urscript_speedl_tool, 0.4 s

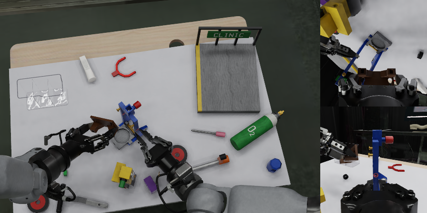R -66 1202 373, -62 26 74, 77 0 64, 12. L -156 1165 375, 53 55 64, -84 43 32, 79. Camera 1270, 0 94 35, 100 0 0

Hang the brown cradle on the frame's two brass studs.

speedl(in_tool([0.000, 0.000, 0.000, 0.00, 0.00, 0.00]), a=5) # right
rq_move(255) # right
speedl(in_tool([-0.005, -0.043, 0.008, 0.19, 0.01, 0.70]), a=5) # left
rq_move(146) # left
